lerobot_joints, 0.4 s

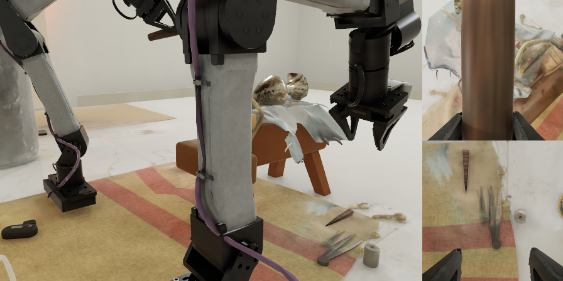R joints -3 88 84 -64 -8 -2, 349 -293 240, 37 12 -92, 3 -99 -12, 49. L joints -24 72 107 -76 9 14, 248 161 444, 62 -45 -64, -64 -77 -8, 33. Camera -232 -592 388, 60 76 -25, 79 -62 0
{"right_j1.pos": -2.7, "right_j2.pos": 88.1, "right_j3.pos": 83.9, "right_j4.pos": -64.3, "right_j5.pos": -8.0, "right_j6.pos": -1.7, "right_grip.pos": 55, "left_j1.pos": -23.9, "left_j2.pos": 71.6, "left_j3.pos": 107.4, "left_j4.pos": -76.4, "left_j5.pos": 9.0, "left_j6.pos": 13.9, "left_grip.pos": 37}

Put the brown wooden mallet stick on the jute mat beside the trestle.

{"right_j1.pos": -12.2, "right_j2.pos": 71.2, "right_j3.pos": 81.7, "right_j4.pos": -69.2, "right_j5.pos": -7.5, "right_j6.pos": -10.4, "right_grip.pos": 56, "left_j1.pos": -23.9, "left_j2.pos": 71.6, "left_j3.pos": 107.4, "left_j4.pos": -76.4, "left_j5.pos": 9.0, "left_j6.pos": 13.9, "left_grip.pos": 0}
